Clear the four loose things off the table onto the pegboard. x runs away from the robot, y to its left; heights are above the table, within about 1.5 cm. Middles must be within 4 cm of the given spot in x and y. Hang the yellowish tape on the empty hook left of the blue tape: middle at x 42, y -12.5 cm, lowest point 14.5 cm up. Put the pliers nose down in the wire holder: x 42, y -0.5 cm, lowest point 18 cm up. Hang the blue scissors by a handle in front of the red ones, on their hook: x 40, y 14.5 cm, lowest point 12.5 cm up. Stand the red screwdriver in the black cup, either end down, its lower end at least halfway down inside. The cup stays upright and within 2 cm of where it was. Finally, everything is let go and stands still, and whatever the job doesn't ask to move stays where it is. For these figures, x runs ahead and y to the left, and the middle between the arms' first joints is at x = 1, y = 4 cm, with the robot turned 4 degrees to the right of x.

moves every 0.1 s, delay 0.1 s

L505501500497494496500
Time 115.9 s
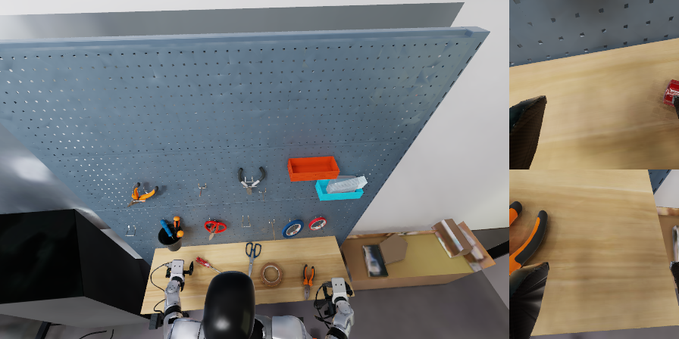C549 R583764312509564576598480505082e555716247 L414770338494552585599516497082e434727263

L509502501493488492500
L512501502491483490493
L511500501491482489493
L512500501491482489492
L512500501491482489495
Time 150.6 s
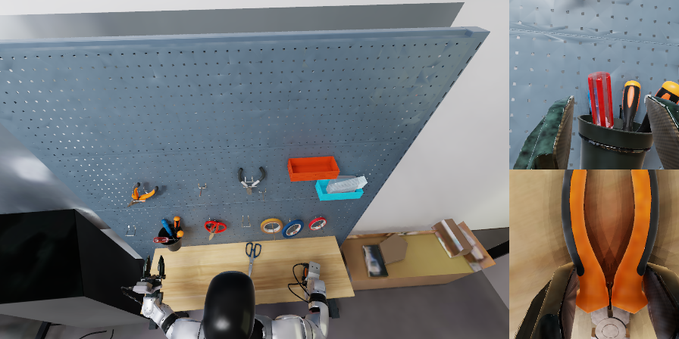C549 R560785321504594534597504476042e552720269 L404711322498454589600495500045e443730260

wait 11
R497491500502499499490
R493481501504498499490
R481470506510497500490
R471463514518495501490
R465461515522493500490
R463461516524492500490
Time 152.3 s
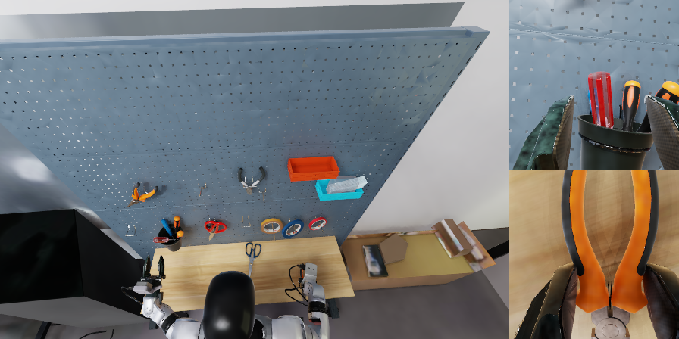C549 R552776320503589546598506482042e551721259 L404711322498454589600495500045e443730260

R461459516525492499490
R459459515525492499490
R456459511524491498490
R454457508524491498490
R451455504523491498490
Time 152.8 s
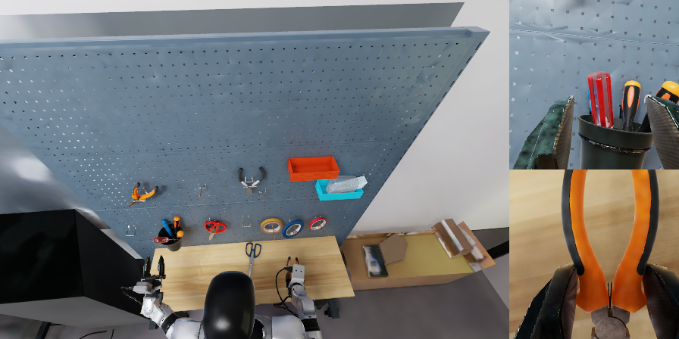C549 R536762322498571570599509494042e547722248 L404711322498454589600495500045e443730260

R448452502523491497490
R448450504523491497490
R448448506523492498490
R451447513524493500490
R453447518524494501490
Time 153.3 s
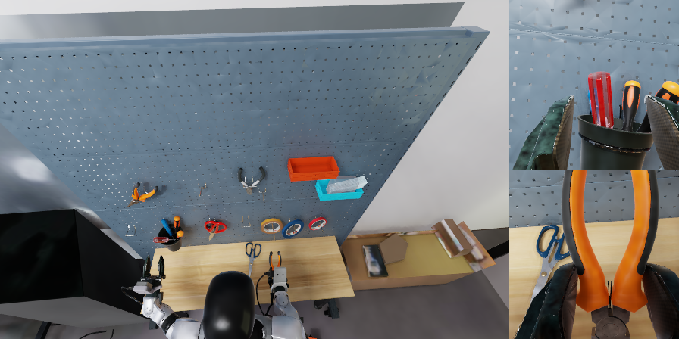C549 R516744323491547588600503508042e541723244 L404711322498454589600495500045e443730260

R458447526524495502490
R461450529524496502490
R466453533523497503490
R468458535522497503490
R471458538522497504490
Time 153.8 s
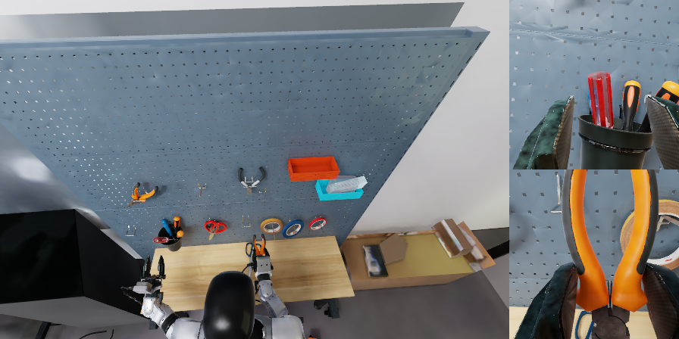C549 R500723337484513598599501516042e535729258 L404711322498454589600495500045e443730260

R473460539522497504490
R475462539521498504490
R479464539521499504490
R483471531517499503490
R487477523513499502490
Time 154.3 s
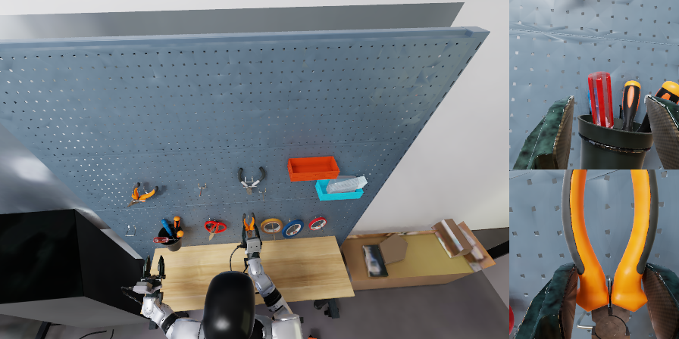C549 R489706356482480596598500518042e526728277 L404711322498454589600495500045e443730260

R490482515510499502490
R490481512510498502490
R492485506507498502490
R494488502505498502490
R494490498504499501490
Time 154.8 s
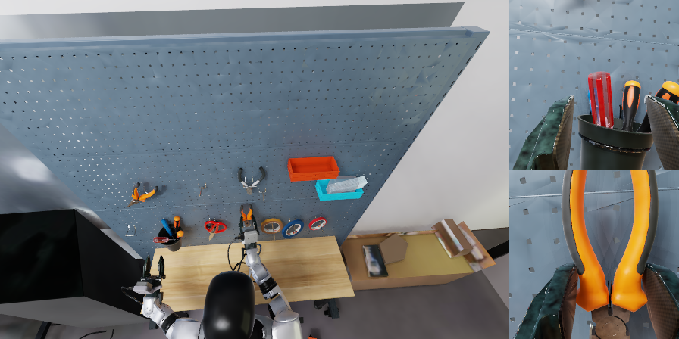C549 R487703362482473595598500518042e524726283 L404711322498454589600495500045e443730260

R494490498504499501490
R493489497504498501490
R493489497504498501490
R494491497503498501490
R496493498
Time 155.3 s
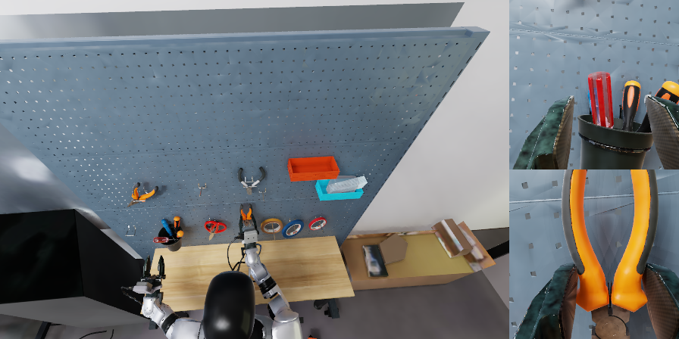C549 R487702362482471594598500519042e523726283 L404711322498454589600495500045e443730260

R498496499
R499498499
hold
hold
hold
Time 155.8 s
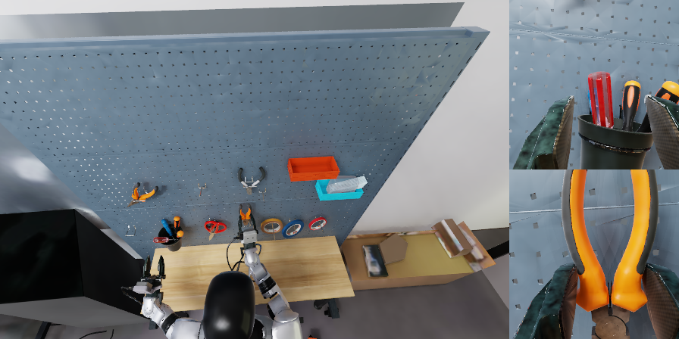C549 R486700361481469593598500520042e523725284 L404711322498454589600495500045e443730260

hold
R500502505
R500504510501500500490
R500510512
R503515511
R502517506
R502518503
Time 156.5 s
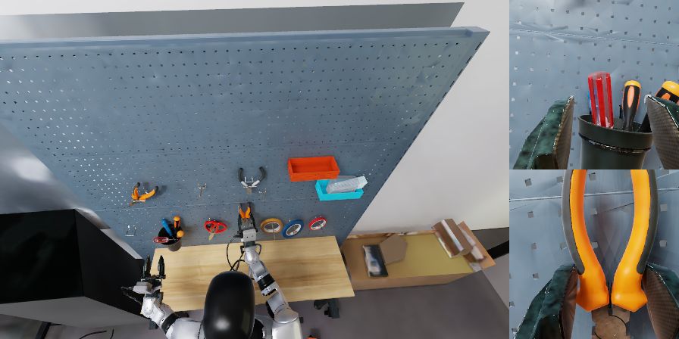C549 R485703364481468593598500521042e522724285 L404711322498454589600495500045e443730260

R502520501
R502524501
R503525500
R502523500
R503519500
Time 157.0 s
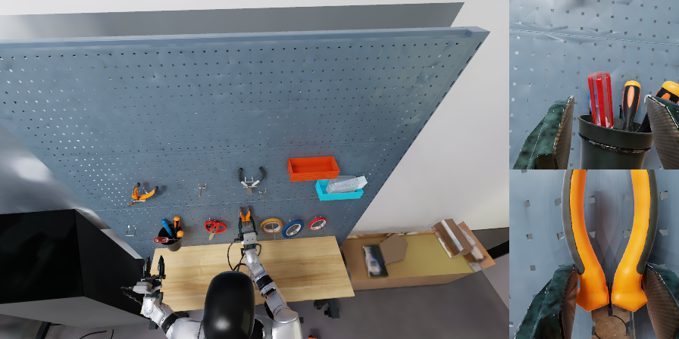C549 R485712365481468593598500520042e520725285 L404711322498454589600495500045e443730260

R502513500
R502508500
R501507500
R501510501499501500490
R501510501
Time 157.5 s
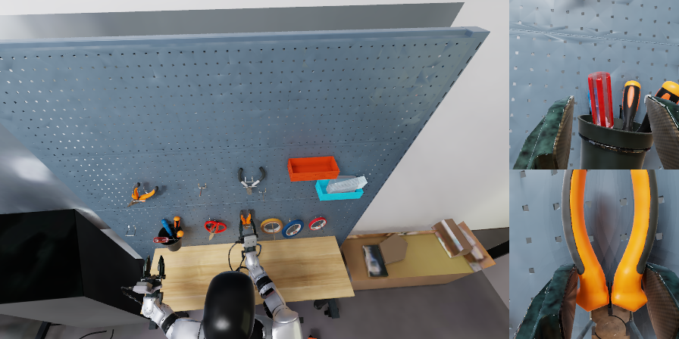C549 R486717364481468593598501520042e519724286 L404711322498454589600495500045e443730260

R501510501
R501509501
R501506501
R502503501
R502501501
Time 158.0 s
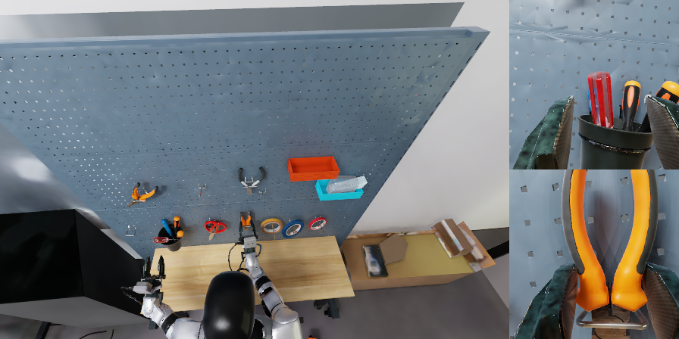C549 R486720364482468593598501520042e518724286 L404711322498454589600495500045e443730260

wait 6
R500501500499500500520
R500501500499500500520
R500500500499500500517
R500504500
R500504500
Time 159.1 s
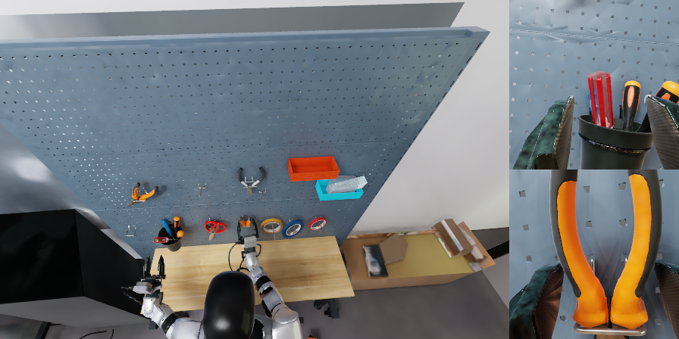C549 R486719364482468593598501519061e518724286 L404711322498454589600495500045e443730260

R500504499
R500503499
R503508490498499500500
R505513480497499501500
R506520477495498502500
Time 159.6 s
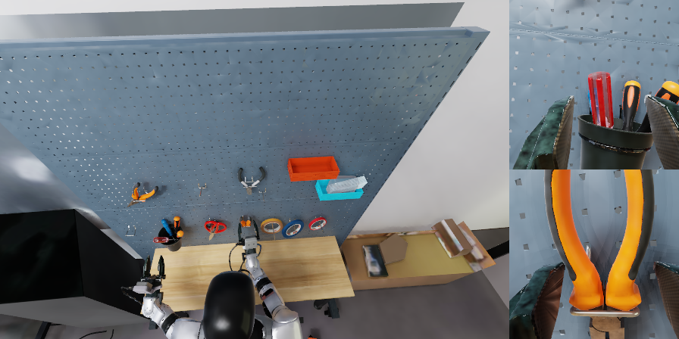C549 R487722362482471594598501519061e519725284 L404711322498454589600495500045e443730260

R505524480493497503500
R507530482490497504500
R505520489493498504500
R504521490492498504494
R505528489489497504494
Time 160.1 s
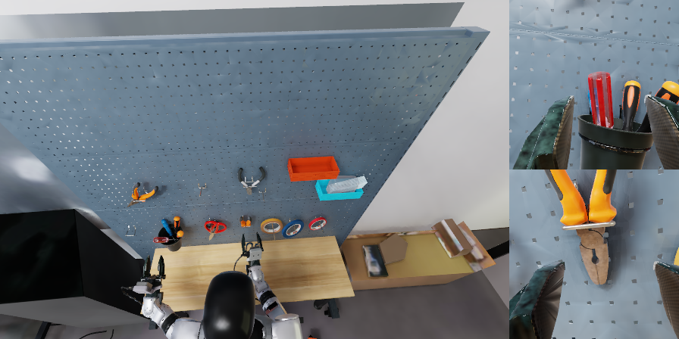C549 R491733354481482596597508521060e522729274 L404711322498454589600495500045e443730260

R508537486486497504500
R505524491491498503500
R504525491489498503493
R505533489485497503493
R505532489485497503500
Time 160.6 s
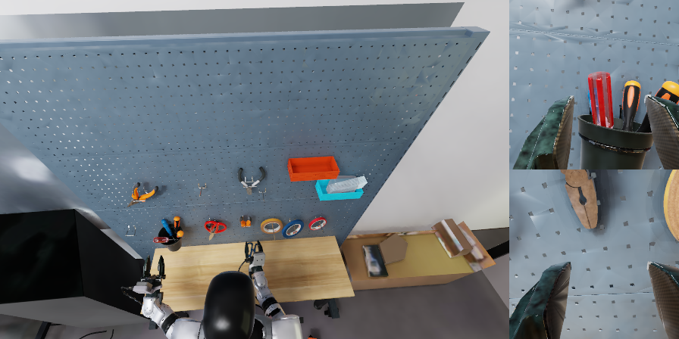C549 R493745349477498597596516523051e524730270 L404711322498454589600495500045e443730260

R502529491484498503493
R501531491480498503493
R500531490477499501490
R498527491476500500493
R496523491476501498500
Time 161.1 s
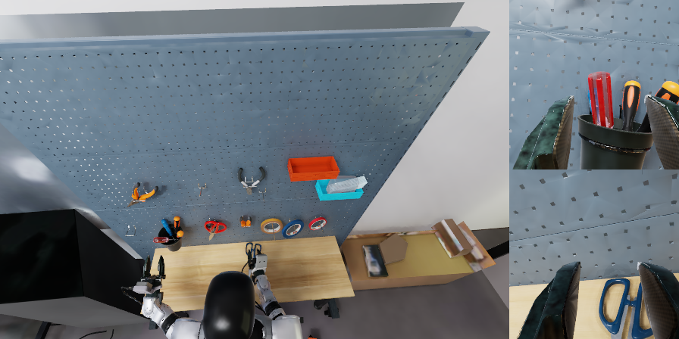C549 R494758345475524594595524520039e526730266 L404711322498454589600495500045e443730260

R496521490475502496500
R496519490476502495500
R496517491476503495500
R497515490477504495500
R497515489476504494500
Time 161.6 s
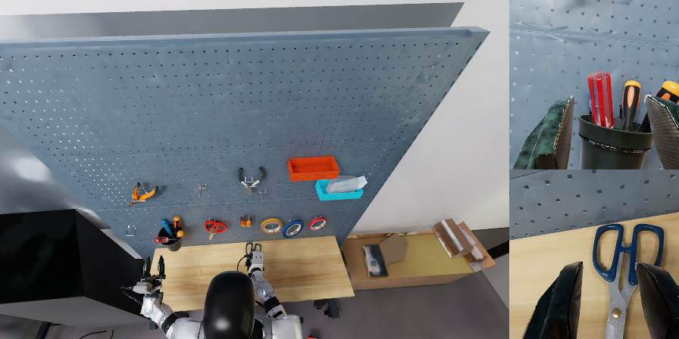C549 R492767343482560578597521506037e524730269 L404711322498454589600495500045e443730260

R498515489477504493500
R498515489477504493500
R500513490484503495500
R500512490484503496500
R500510491485503496500
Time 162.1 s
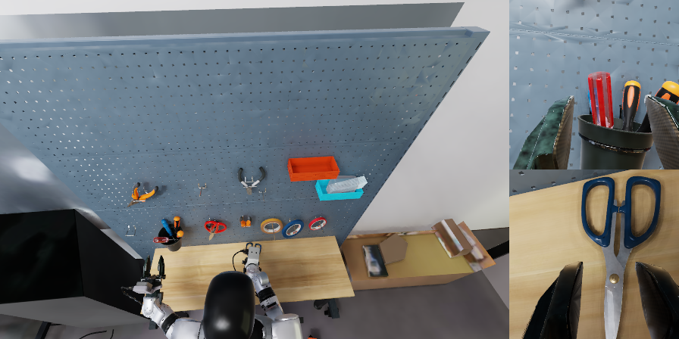C549 R491771341492579561599513497037e519728275 L404711322498454589600495500045e443730260

R497510491484503496500
R499511490484503496500
R499511490484503496500
R498511490484503495500
R498508492489502497500
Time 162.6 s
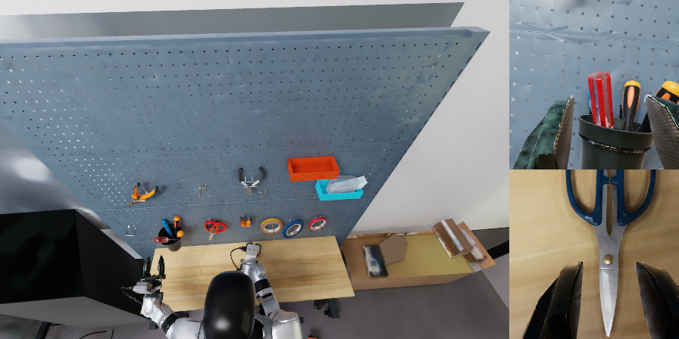C549 R491774339500590544599505490037e515726281 L404711322498454589600495500045e443730260

R499506493494501499500
R499503496
R498502498
R498501498
R498501498
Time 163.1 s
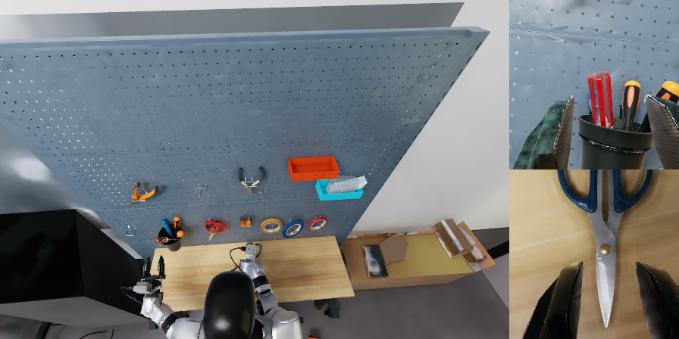C549 R491776338503593538599502488037e513724284 L404711322498454589600495500045e443730260

R498500499
hold
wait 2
R500504500502500500500
R501508502505499499500
R502511503507499498500
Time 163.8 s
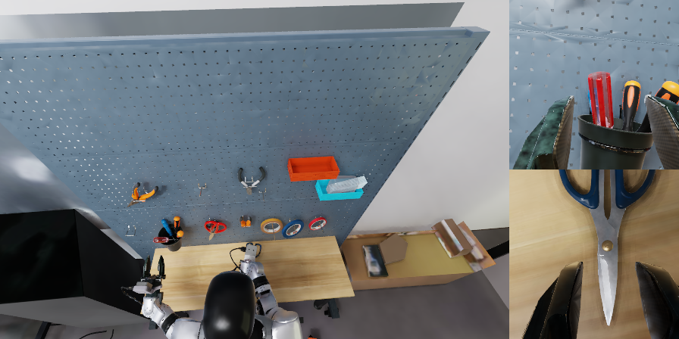C549 R490776337502593538599503487037e513724283 L404711322498454589600495500045e443730260

R504511504508499497500
R503511504507499498500
R503510505506499498500
R503511504504499498500
R504512504503500498500
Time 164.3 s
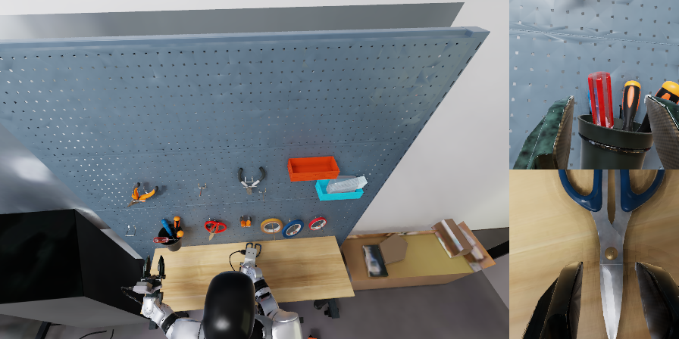C549 R490781338502589545599504489037e514725282 L404711322498454589600495500045e443730260

R504511505502500498500
R503511505
R503507503501499498463
R503504501501500498463
R502500501501500499478
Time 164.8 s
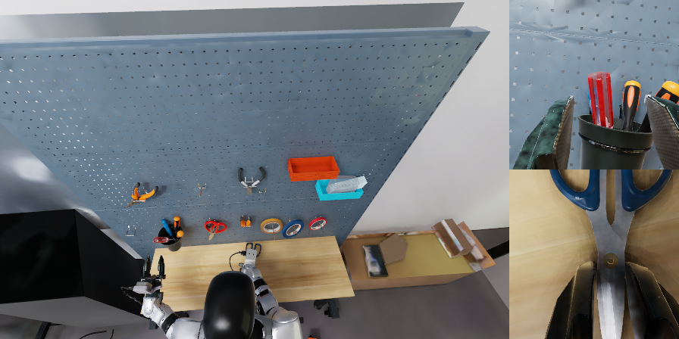C549 R491786339503588546599503489017e513724284 L404711322498454589600495500045e443730260

R502500502501500499484
R502500502501499499484
R502500501501499499484
R506500494501496499490
R511499486501493499490
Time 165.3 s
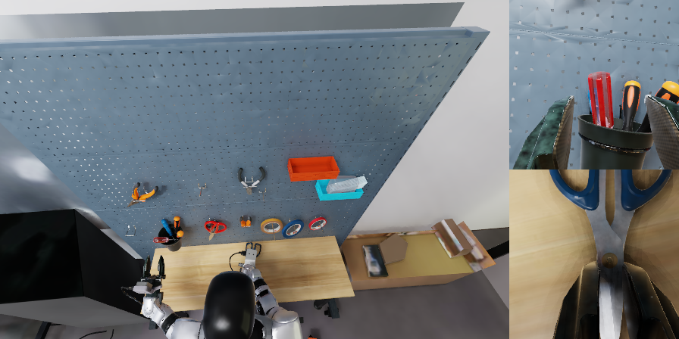C549 R491786339502588547599503489017e514725283 L404711322498454589600495500045e443730260

R512498481500490499490
R511498479500489499490
R509498480500489499490
R508498480500489500490
R506498484500492500490
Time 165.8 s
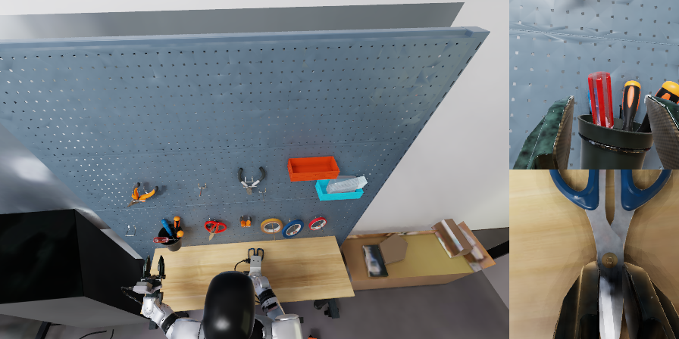C549 R497786329497588548600502503017e521729273 L404711322498454589600495500045e443730260

R504498487500494501490
R502499490500496501490
R503499491500497501490
R501499494500498501520
R500499497500499501520
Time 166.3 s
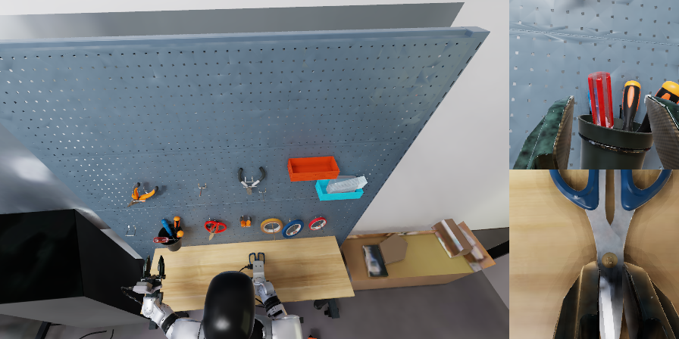C549 R500786324494588547600502509018e525730268 L404711322498454589600495500045e443730260

R499499499500499501515
hold
hold
R499501498
hold
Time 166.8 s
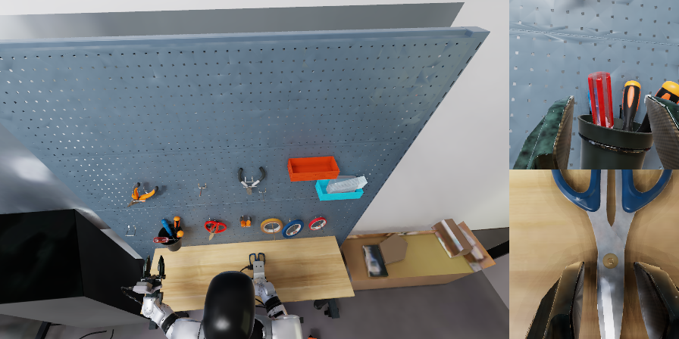C549 R500785324493588547599502510035e526730268 L404711322498454589600495500045e443730260

R500489499
R500479500
R499476508496500499500
R500479516492501499500
R499488519488501499500
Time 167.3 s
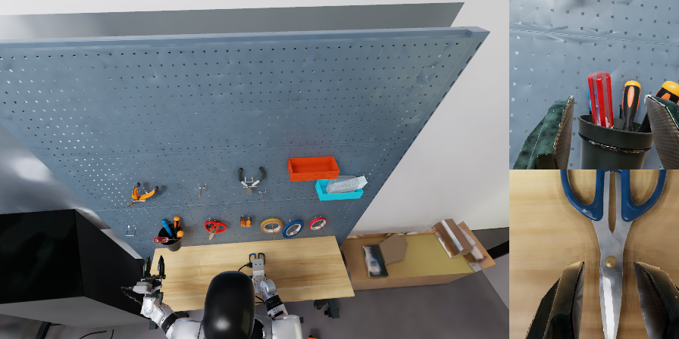C549 R499779326493589546599502511035e525730269 L404711322498454589600495500045e443730260

R501497516487501499500
R502503511487501499500
R502504505491501499500
R501503504493501500500
R500501506494501500500
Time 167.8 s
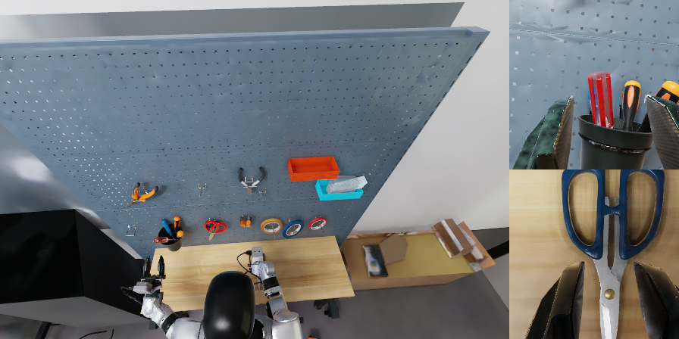C549 R499776333494594533599502510035e521726283 L404711322498454589600495500045e443730260

R499500509494500500500
R499501507494500500500
R499501506494500500500
R501500507495501500500
R501500507496501499500
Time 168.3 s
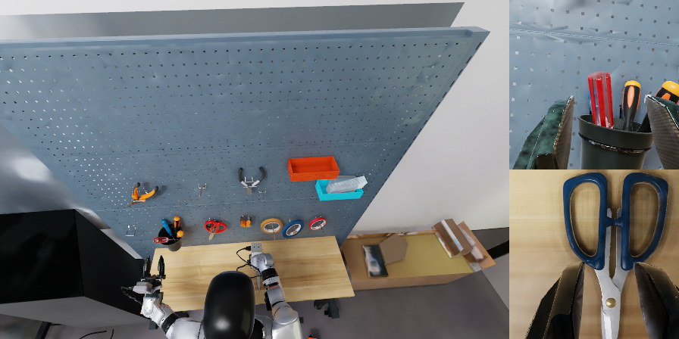C549 R498776336495597525599503511035e520722290 L404711322498454589600495500045e443730260

R501500504
R502500502
R501499502
R501498503
R501498503
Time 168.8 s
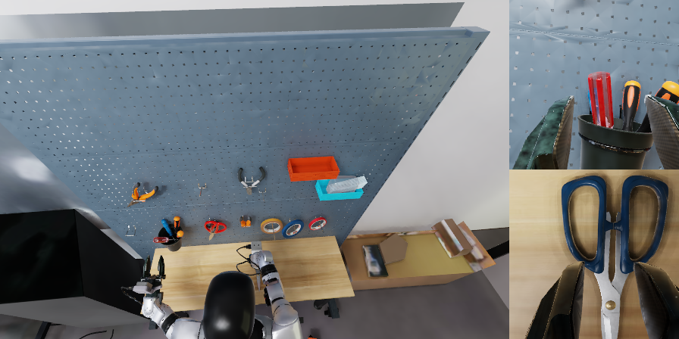C549 R498776337495597522599503510035e520720292 L404711322498454589600495500045e443730260

R501498502
R501499502
hold
hold
hold
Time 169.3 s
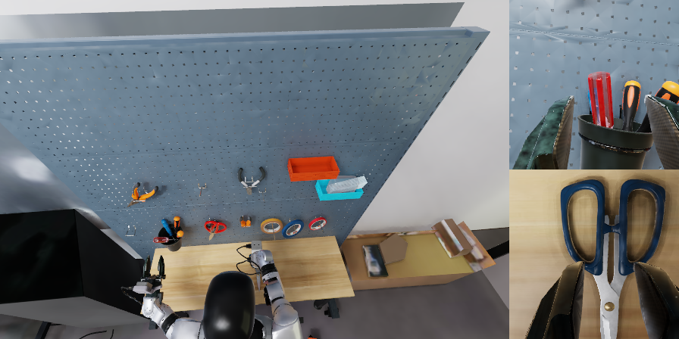C549 R498776338495597523600502510035e520720292 L404711322498454589600495500045e443730260

hold
R500504502503500501500
R501507504506501501500
R502510506509501501500
R502509508510500500500
R501509508509500500500
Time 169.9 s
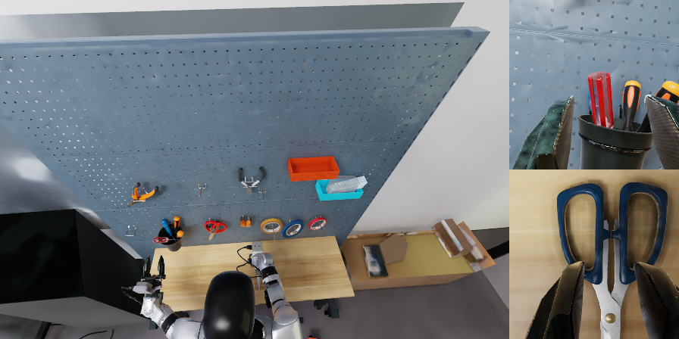C549 R499779339494596529600503508035e520721291 L404711322498454589600495500045e443730260

R501510507507500500500
R502512503504500500500
R502512501
R502510501502500500500
R501509501
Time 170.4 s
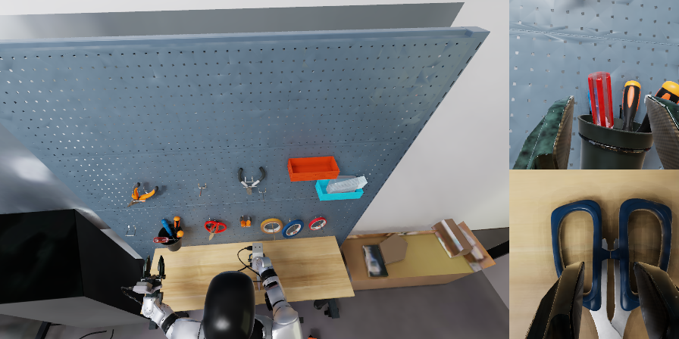C549 R499783341494593537600503508035e521722290 L404711322498454589600495500045e443730260

R500508502
R501509500
R500506500500499499464
R500503499500499499464
R501502499500500499475
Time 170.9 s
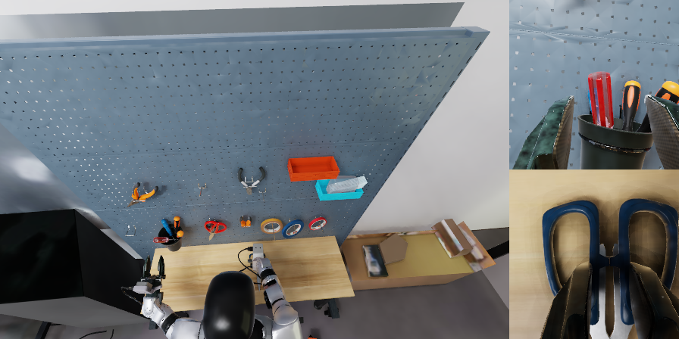C549 R499785342494592538600503508025e520721291 L404711322498454589600495500045e443730260

R501502498499500500476
R500502498499500500476
R500502498
R501502498
R501502498
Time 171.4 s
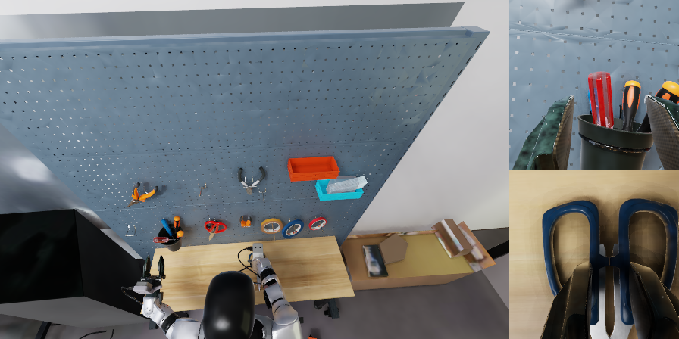C549 R499785342494592538600503508025e520720292 L404711322498454589600495500045e443730260

R501501498
R501501498
R500501498
R500501498
R500501498
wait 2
R497489500501499500490
R495477501501498500490
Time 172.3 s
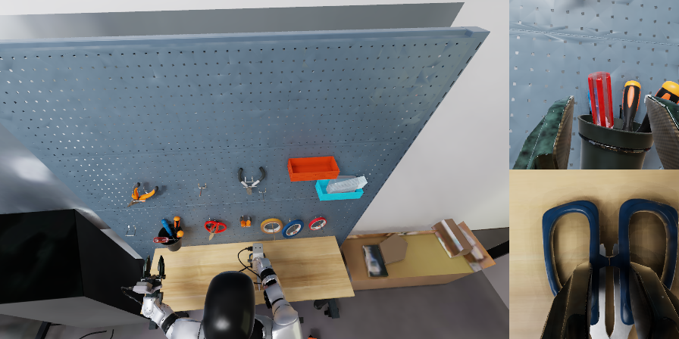C549 R499785342494592538600503508025e520721291 L404711322498454589600495500045e443730260

R484459505505495501490
R474443513510493502490
R468437510515491503490
R465437505518489504490
R468443501521489504490
